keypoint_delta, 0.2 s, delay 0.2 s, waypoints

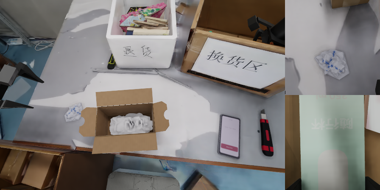R 400 449 346, -28 96 -10, 32 19 93, 61. L -369 394 174, 51 86 -6, -12 0 -99, 88. Camera 615, -5 92 38, 100 5 0

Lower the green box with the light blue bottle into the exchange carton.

R497564495499499505496498496 L499501500503497496502498505
